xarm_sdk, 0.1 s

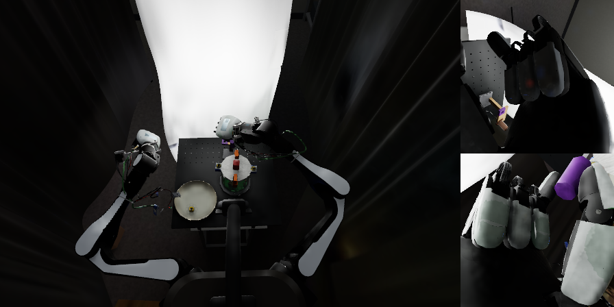R 492 -10 280, -16 13 -98, -62 -78 0, 21, tips 39 95 68, 43 51 75, 23 76 1, 39 72 -12, 53 71 -25. L 473 365 217, 0 0 -100, 100 0 0, 27, tips 33 -100 76, 36 -50 82, 15 -76 10, 30 -76 -4, 44 -76 -15. Camera -127 35 1157, 54 -3 -84, -4 -100 1
right.set_servo_cartesian([491.9, -10.5, 280.0, -179.9, 11.7, -38.4])
right.set_gripper_position(183)
right.move_thumb(39.5, 94.6, 68.1)
right.move_index(43.2, 50.7, 75.4)
right.move_middle(23.1, 75.8, 0.6)
right.move_ring(38.7, 72.1, -11.8)
right.move_little(53.3, 71.1, -24.9)
left.set_servo_cartesian([472.6, 365.0, 217.1, 179.9, 0.1, 90.2])
left.set_gripper_position(248)
left.move_thumb(32.9, -100.1, 76.1)
left.move_index(36.1, -50.1, 82.3)
left.move_middle(14.7, -76.4, 9.8)
left.move_ring(30.5, -76.3, -3.8)
left.move_little(43.9, -76.4, -14.8)

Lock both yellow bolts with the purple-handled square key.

right.set_servo_cartesian([473.8, 27.6, 258.3, -179.9, 13.5, -21.1])
right.set_gripper_position(0)
right.move_thumb(39.4, 94.7, 68.1)
right.move_index(43.2, 50.6, 75.4)
right.move_middle(23.1, 75.8, 0.5)
right.move_ring(38.7, 72.2, -11.8)
left.set_servo_cartesian([472.5, 360.8, 217.6, 179.7, -0.1, 89.4])
left.set_gripper_position(301)
left.move_thumb(32.9, -99.7, 76.1)
left.move_index(36.1, -50.3, 82.3)
left.move_middle(14.8, -76.5, 9.9)
left.move_ring(30.5, -76.3, -3.7)
